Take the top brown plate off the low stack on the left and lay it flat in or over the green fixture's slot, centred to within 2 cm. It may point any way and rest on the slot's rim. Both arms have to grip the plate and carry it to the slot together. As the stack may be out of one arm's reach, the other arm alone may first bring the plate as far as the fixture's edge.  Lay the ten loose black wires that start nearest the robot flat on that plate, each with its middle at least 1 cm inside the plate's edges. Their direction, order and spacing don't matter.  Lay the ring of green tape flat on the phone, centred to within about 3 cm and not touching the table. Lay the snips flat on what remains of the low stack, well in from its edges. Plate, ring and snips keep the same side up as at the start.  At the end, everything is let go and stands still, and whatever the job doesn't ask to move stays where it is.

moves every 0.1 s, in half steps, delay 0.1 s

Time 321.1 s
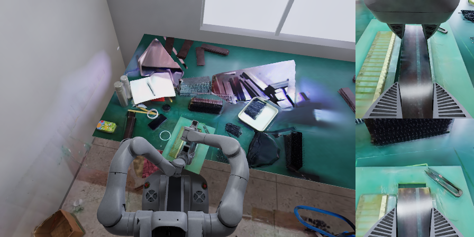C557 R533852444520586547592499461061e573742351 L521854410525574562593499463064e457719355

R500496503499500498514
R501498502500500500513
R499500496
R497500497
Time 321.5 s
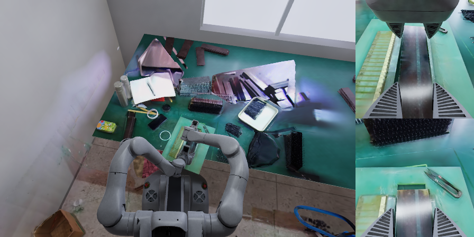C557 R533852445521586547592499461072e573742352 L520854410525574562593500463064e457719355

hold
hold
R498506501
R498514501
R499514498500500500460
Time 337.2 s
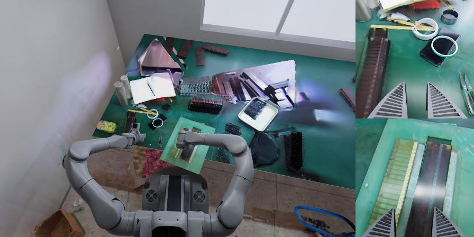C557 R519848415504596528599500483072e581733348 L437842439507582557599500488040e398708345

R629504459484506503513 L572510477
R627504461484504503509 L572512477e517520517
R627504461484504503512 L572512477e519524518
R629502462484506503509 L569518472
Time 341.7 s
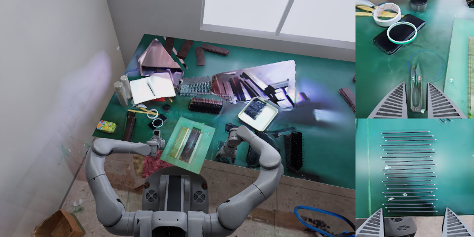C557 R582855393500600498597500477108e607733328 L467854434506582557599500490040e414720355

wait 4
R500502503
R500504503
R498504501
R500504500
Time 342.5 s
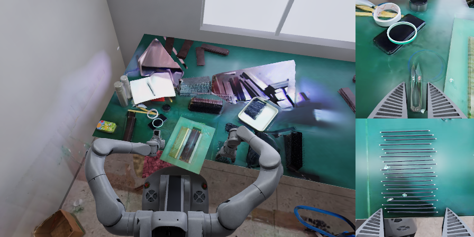C557 R582856393500600498597500477108e607734328 L467854434506582557599500490040e414720355

R498504501
R498506501
R498506501
R500504503
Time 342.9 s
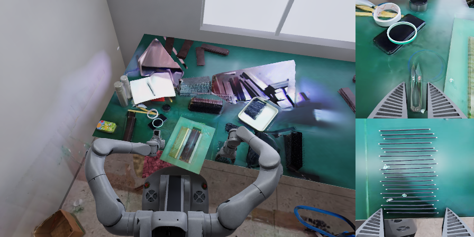C557 R582857393500600498597500477108e607734328 L467854434506582557599500490040e414720355

R500504503
R498504501
hold
hold
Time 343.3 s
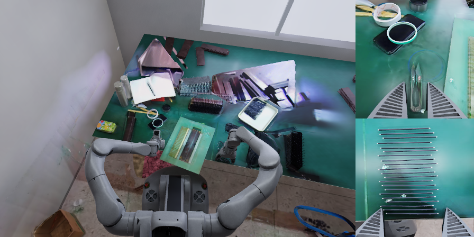C557 R582858393500600498597499477108e607734328 L467854434506582557599500490040e414720355

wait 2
R495490507
R492480512503502500500
R492492512
R494508511
R494508505
R497502503
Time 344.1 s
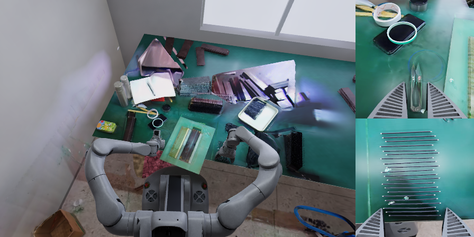C557 R581858394500600499597500476108e606734329 L467854434506582557599500490040e414720355

R498498504
R498498504
R497498503
R497498503
R498498504
R498498504
L500500500500498500495
R500498503 L500500500500498500495
R500498503503500500495 L499500498500500500492
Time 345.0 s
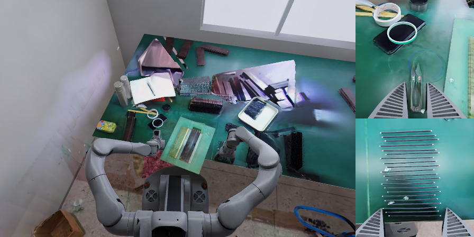C557 R581858394500600499597500476108e606734329 L467854434505582557600500490036e414720355

R500498503503500500495 L500500500500500500492
R500498503500500500492 L500500500500500500492
R500498503500500500492 L500498500500500500492
R498500501500500500492 L500498500500500500492
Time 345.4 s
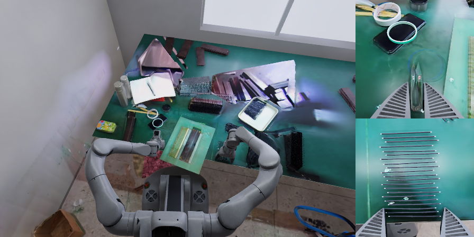C557 R581858394500600500597500476100e607734328 L467854433505582557600500490023e414720355

R499500498500500500492 L500500500500500500492
R499496498500500500492 L500500500500500500495
R499498498500500500492 L500500500500500500495
R499494498500500500492 L500500500500500500506
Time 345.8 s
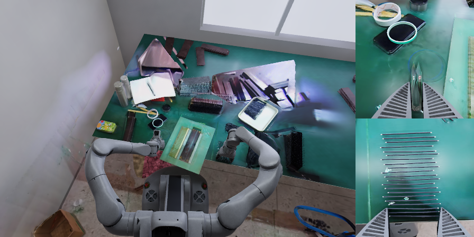C557 R581857394500600500597500476088e607734328 L467854434505582557600500490021e414720355

R499494498500500500492
R500496500500500500492
R500498500500500500495
R500498500500500500495
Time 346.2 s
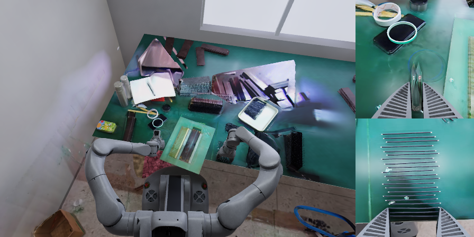C557 R581857394500600500597500476086e607734328 L467854434505582557600500490021e414720355

R500496500500500500506
hold
hold
hold
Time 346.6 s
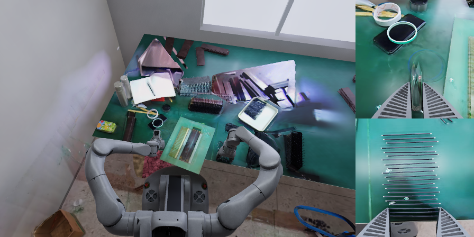C557 R581857394500600500597500476086e607734328 L467854434505582557600500490021e414720355

hold
R489480502502500499490 L500476500500500500490
R478460506504502499490 L500452500
R442470524511504498490 L469448513
R411488535516506497490 L440456526500498500490
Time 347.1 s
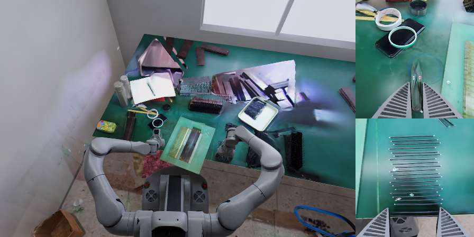C557 R577852395501600502597499475086e607732328 L466849434506582557599500490020e412716354

R393496538517506496490 L411476535
R388496539517508496490 L399490543500496500490
R387500535516508494490 L392498544
R389502533516506494490 L393498545500496500490e458508479
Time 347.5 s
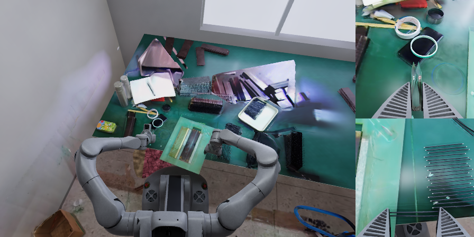C557 R557851403505599514595499469086e603731333 L449845441505582557600500492020e405712350

R386502533517504496490 L391498545e460512482
R387504532516506497490 L388504539
R387504529514506495490 L390506538498496501490
R387504529516506494490 L391502539
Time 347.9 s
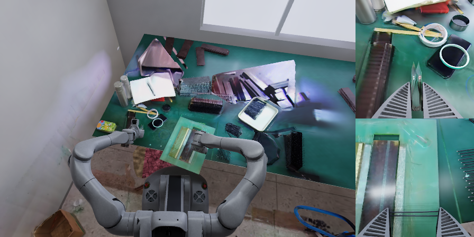C557 R533850411511596527593500464086e590734344 L426844451504582558600499494020e398714347

R418520521510504496490 L392502541498496501490
R450538509504502499490 L391504539
R477526504 L417518527e500530506
R486508502e485494508 L444530515e501536507
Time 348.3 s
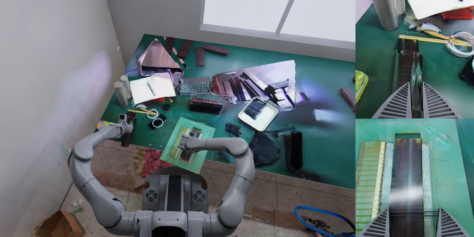C557 R522855414514594530592499462086e579737350 L407844460503581558600499495020e398717347

R492500507e493488504 L470530499
R497496508 L489516494
R498496507 L503504497
R498498504
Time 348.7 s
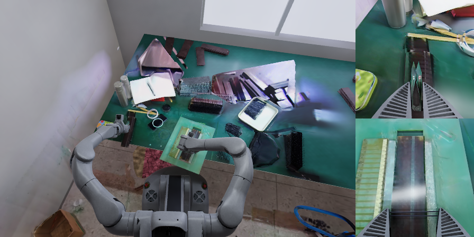C557 R521855414513594531593499462086e578737350 L403847460503582557600499496020e398720348

R498498504
hold
hold
hold
hold
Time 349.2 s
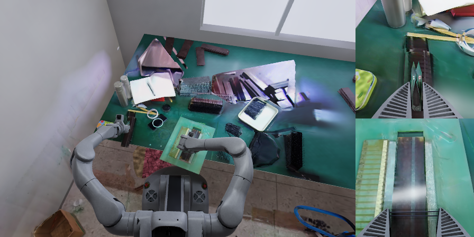C557 R521855414513594531592500462086e578737350 L403848460503582557600500496020e398720348

hold
R500500500500500500514
R500500500500500500513
R510484496500500500510 L506506500
R522468494498498501500 L511510501
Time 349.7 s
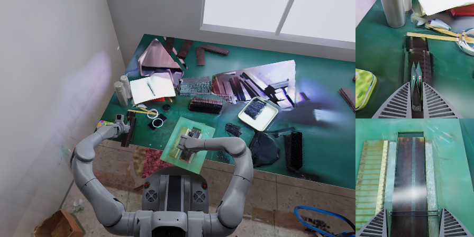C557 R521854414513594531592500462097e579736350 L403848460503582557600500496020e398720348

R562478483491496502500 L508514501
R597496471484492503500 L504514502
R613500468481492506505 L500508503500496500522
R617498470481492506505 L498500504500496500522
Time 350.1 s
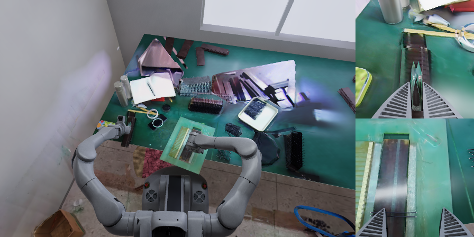C557 R537851409509597523594500466100e591731343 L404851460502583556600500496026e399722348

R623498470483492504505 L501498504502498499515
R623498470483492504500
R621498469481492506500 L500474500
R621498469481492506500 L499450498
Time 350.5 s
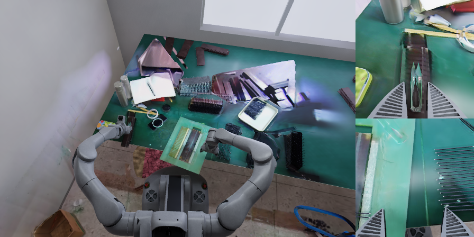C557 R558851404504599512596499471104e601730335 L405850460502582557600500496040e398721348

R616504468483492504505 L497430479
R606510469484492503505 L496422456
R564530476489496502500 L495418443
R528548481493498501500e498538501 L496422437
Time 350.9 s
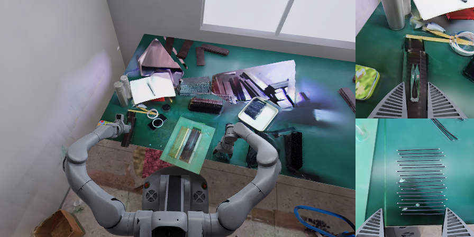C557 R580853400500600502597500476108e604732331 L405836452502583556600500496040e390712339

R508536485e500530500 L495434446e437478428
R502518485 L497444457e448492437
R501506492 L495476473
R500502494 L498492491
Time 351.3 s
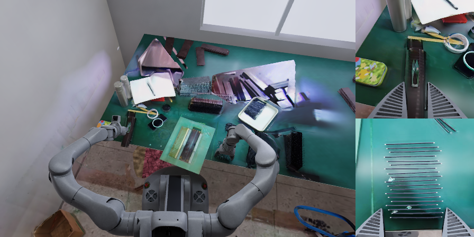C557 R581857399500600501597500477108e604735331 L404826443502582557600500497040e381707329

R500502494
R500502494
R499502496
hold
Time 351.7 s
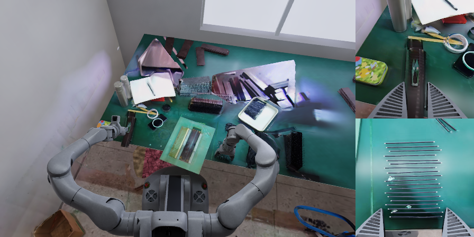C557 R581857398500600500597500477108e604735331 L404826443502582557600500497040e380707328

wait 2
R499500498500500500495
R500500500500500500495
R501500502500500500492
R501500502500500500492
R500500500500500500492
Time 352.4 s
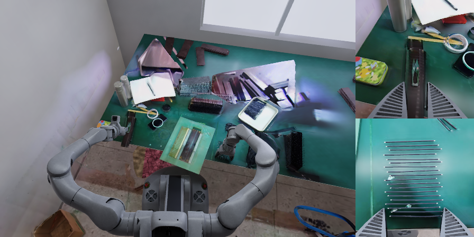C557 R581857398500600500597500477098e604735331 L404826443502582557600500497040e380707327

R500500500500500500492
R498500501500500500492
R498500501500500500492
R500500500500500500492
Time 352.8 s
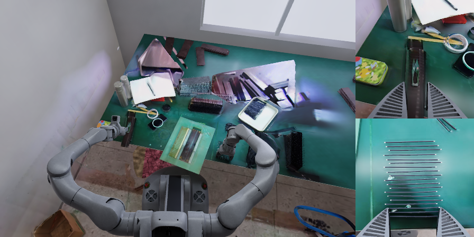C557 R581857398500600500597500477087e604735331 L404826443502582557600500497040e380707327

R500500500500500500495
R500500500500500500495
R500500500500500500506
hold
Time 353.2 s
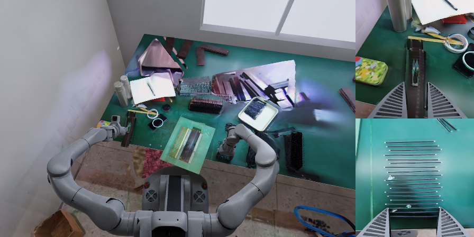C557 R581857398500600500597500477087e604735331 L404826443502582557600500497040e380707327

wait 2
R491478502502502499490
R486456505
R450464522511504498490
R417484535517508496490
R397494537517508496490
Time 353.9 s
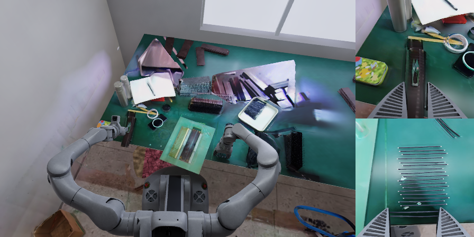C557 R574852400502600504597499475087e604732331 L404826443502582557600500497040e380707327

R394494542517508496490
R393498538516508494490
R394502534516508494490
R393502532516508494490
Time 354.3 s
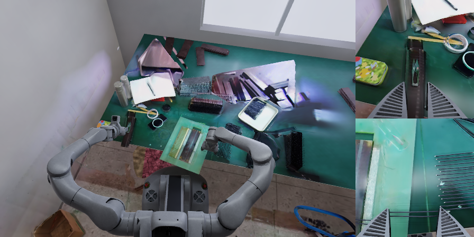C557 R553851409506598517595499469086e598732337 L404826443502582557600500497040e380707327

R394502531516508494490
R393504530516506494490
R395504528514506495490
R425520518510506496490
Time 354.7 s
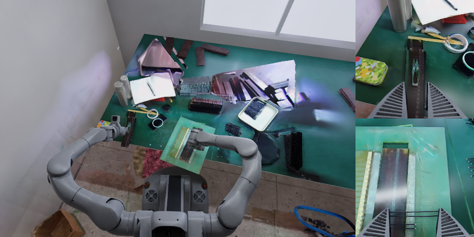C557 R529850418512595530593500464086e585735346 L404826443502582557600500497040e380707327

R457536508506504498490
R483526502
R494510502
R500500506
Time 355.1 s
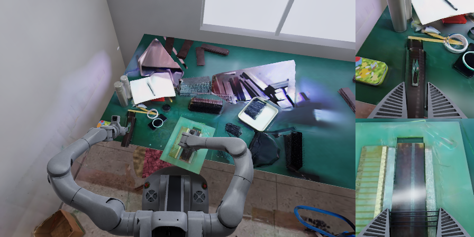C557 R523855418513594531593500462086e578739350 L404826443502582557600500497040e380707327

R500498506
R500498503
hold
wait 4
R500500500500500500514
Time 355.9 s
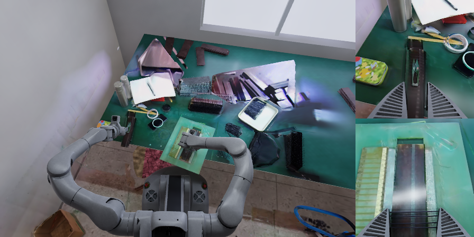C557 R523855419513594532592500462086e579739350 L404826443502582557600500497040e380707327

R500500500500500500513
R514484495497498500510
R530468492496498501500
R575474480487494503500
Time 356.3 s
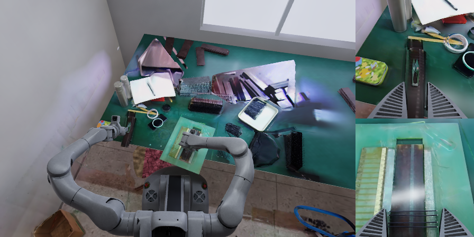C557 R525852418512594531593500463098e583737348 L404826443502582557600500497040e380707327

R616492465481492506500
R639500461478492506506
R643496463478490506506
R644496464478490506506
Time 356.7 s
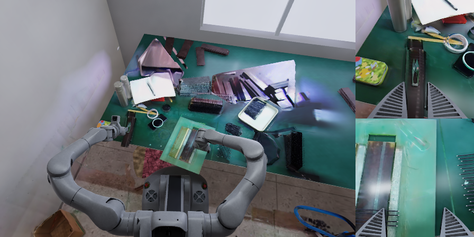C557 R546852412507598519595500469102e594733341 L404826443502582557600500497040e380707327

R642498461478490506500
R636500461478492506500
R633500461478492506500
R587524472487494503500
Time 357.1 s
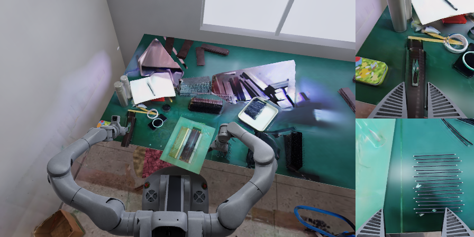C557 R573851405501600505597500477105e602733334 L404826443502582557600500497040e380707327

R543550479493498501500
R514538483
R505514488
R502502493
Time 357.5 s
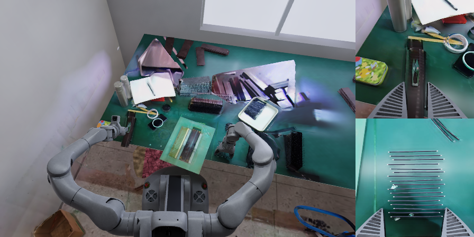C557 R581857403500600501598501478105e602736334 L404826443502582557600500497040e380707327

R502502493
R502502493
R502502493
R502502496
R502502496
hold
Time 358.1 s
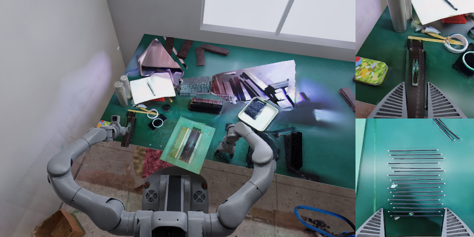C557 R581857402500600501598501478105e602736334 L404826443502582557600500497040e380707327

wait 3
R500500500500500500495
R500500500500500500495
R500500500500500500492
R500500500500500500492
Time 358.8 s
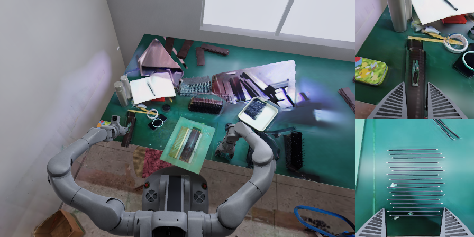C557 R581857402500600501598500478099e602736334 L404826443502582557600500497040e380707327

R500500500500500500492
R500500500500500500492
R500500500500500500492
R498498501500500500492
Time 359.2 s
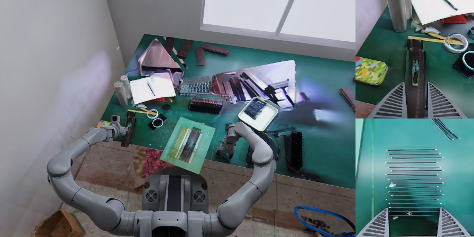C557 R582857402500600500598500478087e602736334 L404826443502582557600500497040e380707327

R497498500500500500492
R497498500500500500495
R498498501500500500495
R500498503500500500506
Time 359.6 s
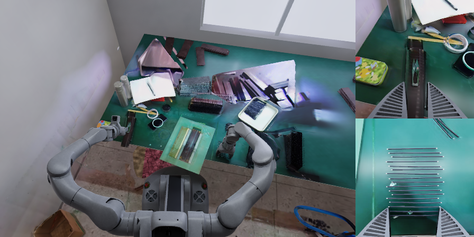C557 R581857401500600500598500479086e602736334 L404826443502582557600500497040e380707327

hold
hold
hold
R493476504502502499490
R485456508
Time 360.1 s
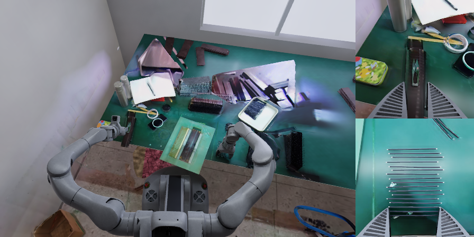C557 R581856401500600500598500478086e602735334 L404826443502582557600500497040e380707327

R450466528511504498490
R418486540517508496490
R398494541517508496490
R395494547519508494490
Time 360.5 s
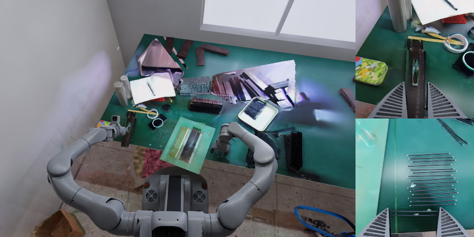C557 R567852407503600508596499473086e600733335 L404826443502582557600500497040e380707327

R393496545519508494490
R394500540517508496490
R393500538517508496490
R391500537517508496490
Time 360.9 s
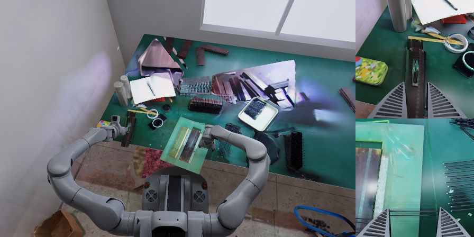C557 R549851415508598520595499468086e594733341 L404826443502582557600500497040e380707327

R391502537517508496490
R393502535514506495490
R423520522510504496490
R454536514507502499490
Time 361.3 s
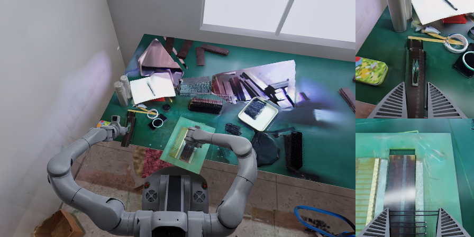C557 R529851423512595530593499463086e582736348 L404826443502582557600500497040e380707327

R480526504
R491508502
R497500505
R497500505
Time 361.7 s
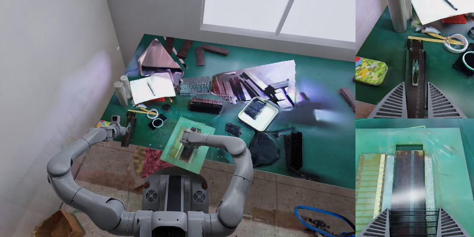C557 R526855423513594531593500462086e578739350 L404826443502582557600500497040e380707327

R495500504
R495500504
R497498503
R497498503
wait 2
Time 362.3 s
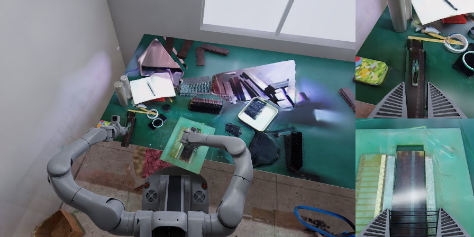C557 R525855424513594532593500462086e578739350 L404826443502582557600500497040e380707327

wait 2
R500500500500500500514
R500498500500500500514
R514484495497500500510
R529468491496498501500
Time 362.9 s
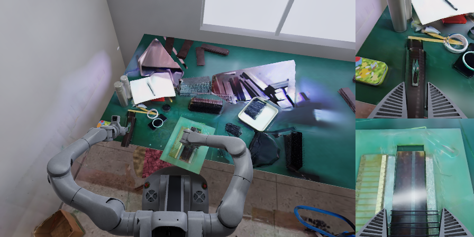C557 R526854424513594532593500462098e579738349 L404826443502582557600500497040e380707327

R575474477487494503500
R614490464481492506500
R638500457478494506506
R640498460478492506506
